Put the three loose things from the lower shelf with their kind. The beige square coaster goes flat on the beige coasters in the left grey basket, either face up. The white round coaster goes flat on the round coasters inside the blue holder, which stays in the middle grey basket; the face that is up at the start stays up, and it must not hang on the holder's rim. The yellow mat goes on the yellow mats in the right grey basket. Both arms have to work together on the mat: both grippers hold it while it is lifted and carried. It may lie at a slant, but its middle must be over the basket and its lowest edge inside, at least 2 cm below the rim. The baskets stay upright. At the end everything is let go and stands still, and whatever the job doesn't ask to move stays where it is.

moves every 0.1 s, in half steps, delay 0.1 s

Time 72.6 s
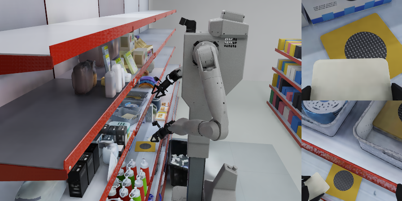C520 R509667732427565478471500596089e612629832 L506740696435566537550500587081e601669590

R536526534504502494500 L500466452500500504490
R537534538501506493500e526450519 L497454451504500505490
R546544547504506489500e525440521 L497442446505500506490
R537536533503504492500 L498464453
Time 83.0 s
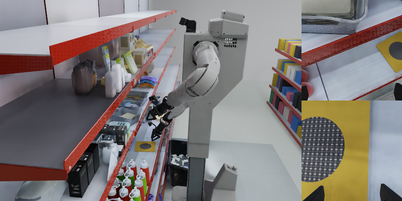C520 R504761730442580485499518598057e617667789 L502674644438569538556504583089e564586530

L522546514483532506494
L523554516482530504494
L515554519483530506493
L511552524485530507500
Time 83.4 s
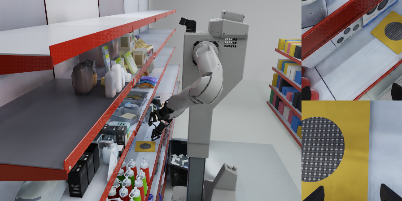C520 R504761730442580485499518598057e617667789 L506683647445572543574517565083e570596531

L500548524484530509495
L500548524484530508500
L498548525484530508495
L496548524484530509500
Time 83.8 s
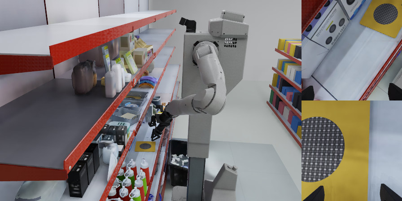C520 R504761730442580485499518598057e617667789 L509694651453575546586528543076e576610535

L496548524484530509495
L496546524484532509500
L495546527484532509495
L494546525483530510500e493554528
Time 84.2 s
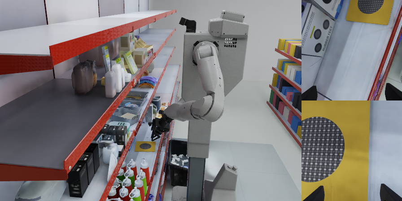C520 R504761730442580485499518598057e617667789 L511704655459578547591536520070e576619538

L495546527483530510495e489552529
L500548529484532508500
L498548529484532508495
L486542531485532511500
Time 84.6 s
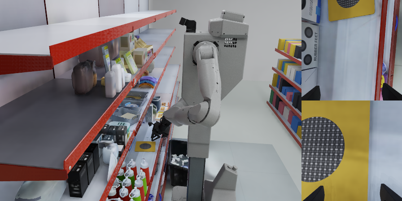C520 R504761730442580485499518598057e617667789 L513717659467584544590542489063e573629544

L487540534484532509495
L493540536484532508500
L488542541484532509500
L485544544486534508500
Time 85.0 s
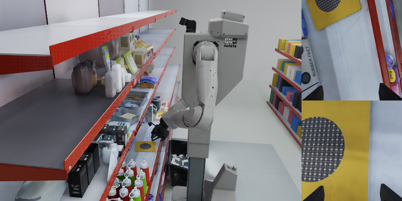C520 R504761730442580485499518598057e617667789 L512727664472587540582543462058e567637550

L485544549486534508500
L482542552484532509500
L481542555484532509500
L480540558484534509500
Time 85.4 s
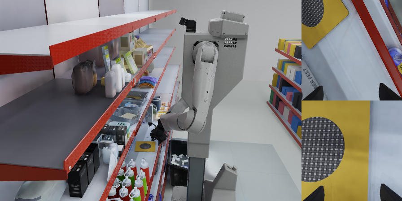C520 R504761730442580485499518598057e617667789 L511737671477591535567541439058e560645559

L478540557484534509500
L477538559484534509500
L477540559484534509500e465542567
L479540560484534508500e465540569
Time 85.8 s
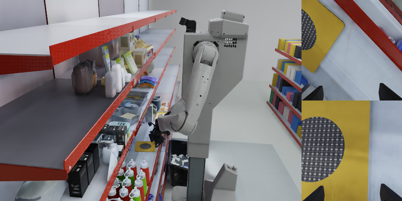C520 R504761730442580485499518598057e617667789 L508745679479593529550536421058e552652569

L485542559485532507500
L485538559485532507500
L485522540492520506500
L483514534495512504500
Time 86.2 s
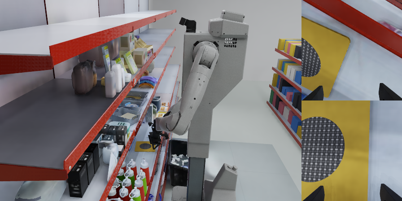C520 R504761730442580485499518598057e617667789 L505755689480596522527527407058e545659582

L487518530496510502500
L488524521495508503500
L493516519496506502500
L497510523
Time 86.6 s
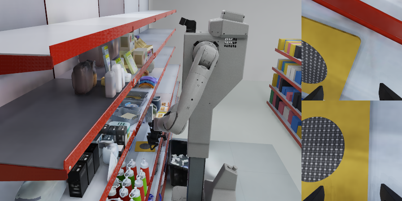C520 R504761730442580485499518598057e617667789 L502759693480596520521524405058e542661588

L498508521500504500500
L496510515498506501500
L496510515498506501500
L494510516
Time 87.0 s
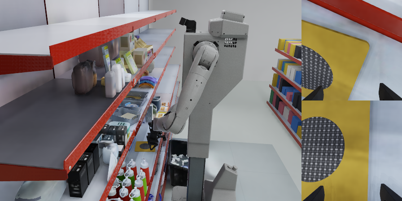C520 R504761730442580485499518598057e617667789 L501761695480596519519523404058e541662591

L494508516498504501500
L500506513
L501502511
L503500505
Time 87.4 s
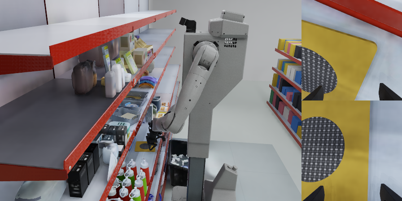C520 R504761730442580485499518598057e617667789 L500762697480596519517522404058e540663594

hold
L503500503
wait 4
R496508495498498501500 L496508506
R492514493498496501500 L495514509
R490516493 L495516509
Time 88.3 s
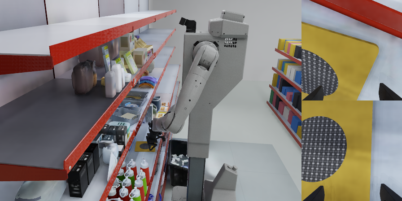C520 R504762729442580484498518598057e617668789 L500763698480596518516522404058e540663595

R489512496500498500500 L495514509
R491512495 L496514506
R493512494 L496514506501498502500
R496510495 L498512505
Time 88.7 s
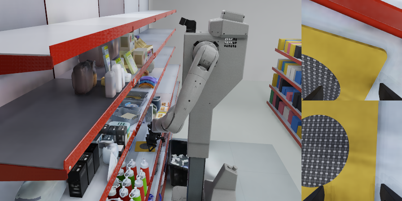C520 R502765728443580483496518598057e615669788 L499766699480596519516522404058e540664598

R498508496 L501512502
R500506500 L502508499
R499504503 L504504498
L504502498
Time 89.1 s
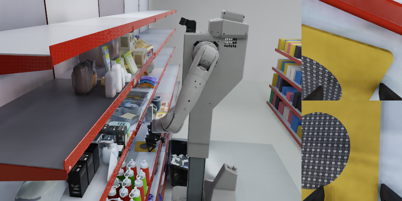C520 R502766727443580483496518598057e614669787 L498768700479596519516522404058e540665599

L504502498
L504502498
L504502498
L504502498
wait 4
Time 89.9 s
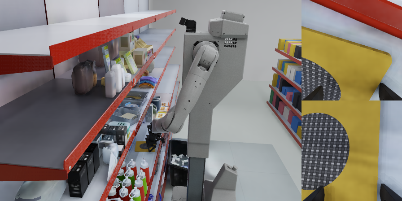C520 R502766728443580483496518598057e614669787 L498768700479596519516522404058e540665599

hold
L499502498
L499504498
R500502500500498500495 L500504500500500500495
R500502500500498500495 L501504497499500498495
R501502502500500500491 L499504498500500500491
R501502502500500500491 L498502501500500500491
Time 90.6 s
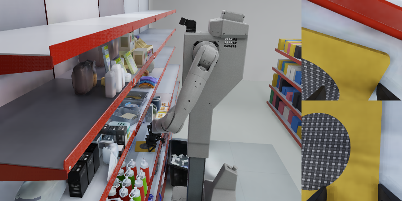C520 R502766727443580482495518598050e614669787 L498768699479596518517522404051e540665599

R501502502500500500491 L499502503502500499491
R501502502500500500491 L500502504502500499491
R500500500500500500491 L498500505503500501491
R500500500500500500491 L499500507503500501491
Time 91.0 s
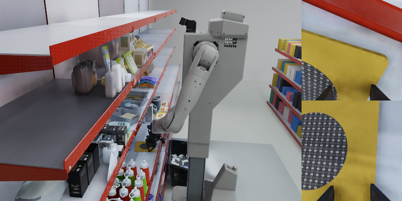C520 R502767728443580483496518598035e614669787 L498768698480596517517520404037e540665599

R501500497500498500493 L500500509504502500491
R502500495 L499498512504502500494
R502500495 L499498516505502502500
R503502497 L499498516505500502500
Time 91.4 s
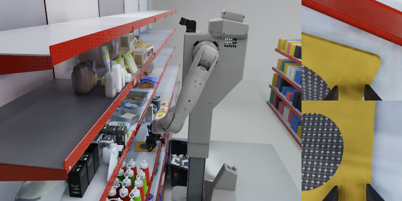C520 R501767729442580483496517598028e614669787 L499769697480597516517519403027e540665598

R503502497 L499496516507500501500
R502500495 L497496517507502501500
R503500497 L499498516505502502500
R503502497 L499498516
R503502497 L499498516
R503500497 L499498516
R503500497 L499498516
L499498516
L499498516
L499498516
L499498516
L499498516
L499498516
L499496516
L499496516
R501496497 L497492517
R501490497 L499488518
R502476495499502498500 L498476519504502500500
R501464493498506501500 L497464517504504500500
R507462492497508503500 L504460518507508501500
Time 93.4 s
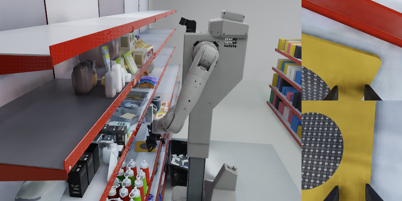C520 R502765728444581484496517599027e614669787 L499768697480597515517519403027e540664597

R516466492499508503500 L508460518507508501500
R536478488498508501500 L526470512507510501500
R550488484498510501500 L539480508506510499500
R556496483496510502500 L547488507506510499500
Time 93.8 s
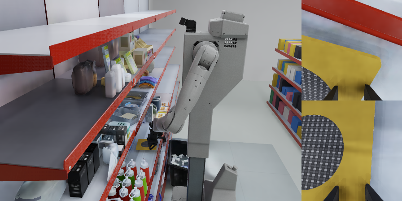C520 R505760727442581487500516599027e619668788 L501763696480597516513519403027e540663594

R552496483497508499500 L544488509506510499500
R536496488498506501500 L533488514506508499500
R524492489e530498484 L524488513506504499500
R518492492499504503500e526498486 L521488517507504501500
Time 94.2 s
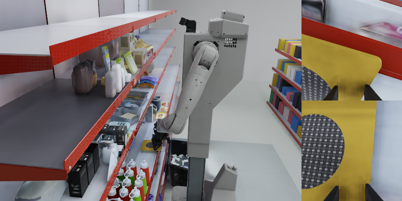C520 R516760724442581489505517598027e626666786 L510763693482597517508519402027e542662590

R519494489 L522490514507504501500
R517494488 L521490512506502499500
R507494492 L514490516
R505496496 L511492519
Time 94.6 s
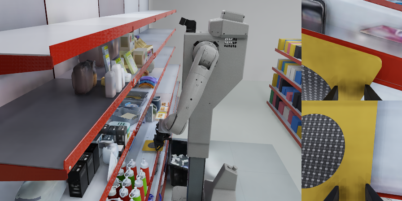C520 R520761723442581489505517598027e630666785 L513763692482597518506519402027e543661588

R505498496 L512494521
R507498497 L514494520504502500500
R504498498500504500511 L510494517506502499511
R499496503500504500511 L506492517506502499511
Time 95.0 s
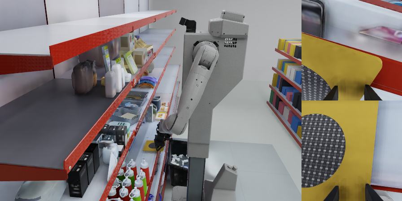C520 R522761722442581489506517598029e631666785 L514764692481597518506520402029e544662588

R494494507499504503519 L503492512504502500519
R495496513501502502513 L503494505502500499513
R496498520504504500507 L503496501500500500507
R494498525505506502500
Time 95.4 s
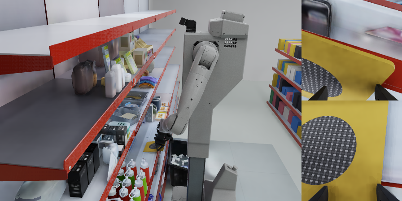C520 R522761720442580486505520598049e631666784 L515762694481596521505523403049e544662588

R493498523505504502500
R494500525505504502500
R491500524505504502500
R492500517
R495500513
R496498511
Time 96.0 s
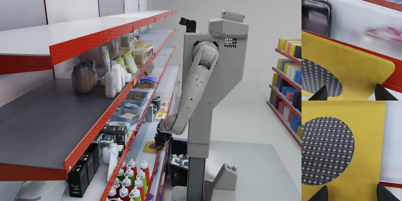C520 R522760721442580487506519598050e631666785 L515762694481596521505523403049e544662588

R499500507
hold
hold
hold
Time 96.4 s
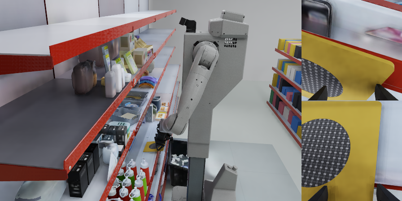C520 R522760722441580488506519598050e631665785 L515762694481596521505523403049e544661587

R506494513508492507500 L503492483513496500500
R512488525517484514500 L508484465528492503500
R522488534523478516500 L515488442531490501495
R525488535523476516500 L514498425527488501495
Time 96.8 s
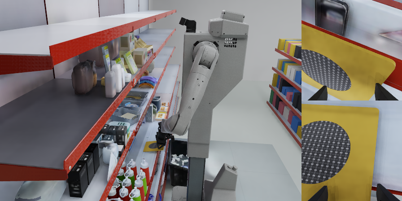C520 R522758725436576490498511599050e632663789 L517759695480591536506538408049e547659581

R523490527521476517495 L516500449530488504500
R522492523521476517495 L514500469532488503500
R519496513522476519500 L520506477533490500500
R513500509521478521500 L519508480534490502500
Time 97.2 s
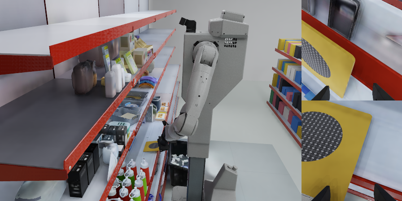C520 R527756729428569490480493598044e632659797 L520758687475580555512559420044e556654569

R509502505519478522500 L518514476530488504500
R507504506519480522500 L520518476529488502500
R506504504519480522500 L518516481531488501500
R507506501519478522500 L514512487532488503500
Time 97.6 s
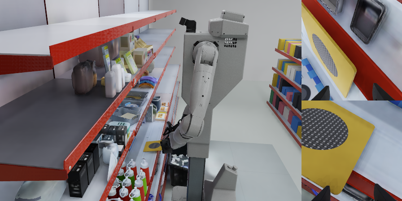C520 R530756730419558487468475591044e632657800 L524759686469563572516578439044e563654567

R507506497519478522500 L512514492532490503500
R506506499520480524500e497504495 L508514494532490503500
R504506498520480524500e497506493 L505512506534490502500
R508508494519480522500 L503510512534490502500
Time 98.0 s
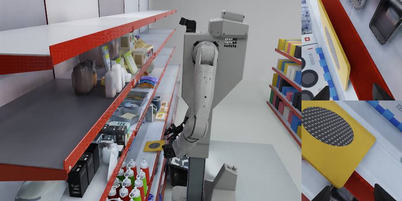C520 R532757730413545481460456580044e630657800 L526760683462542582517591461044e569656568

R508508488518478520500 L501510513533490500500
R501506488517478523500 L500510513534490502500
R495504494519480522500 L498508514532490503500
R493506494521480521500 L498510514527490501500e533536553
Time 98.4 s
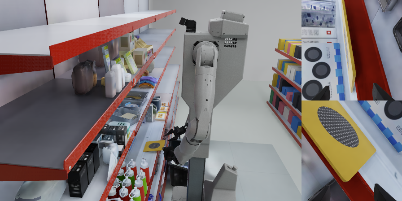C520 R534758729410534473457439566044e629658800 L526761686455520587517598486044e573662576

R494504492519480522500e497512484 L499506512515494500500e528522533
R494506492519478522500e501512482 L503506507
R498506492518480520500 L506502504
R506508489520480519500
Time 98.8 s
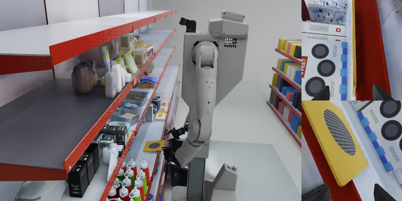C520 R533758729410524463459423549044e627660798 L525761689452511587517599497044e578666582

R498506490521480521500 L497500497
R486504493522480523500 L497500497e515502504
R482502495522480523500e491512484 Le518502505
R483502497521480521500e495512485 L504502498
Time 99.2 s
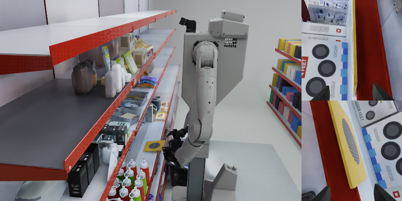C520 R534760727414517451466411530044e624661798 L524761688452511587516599497044e578667582

R496506491518482520500 L507502501
R509510485520478519500
R496508491519480518500 L496498500
R483500497515484519500
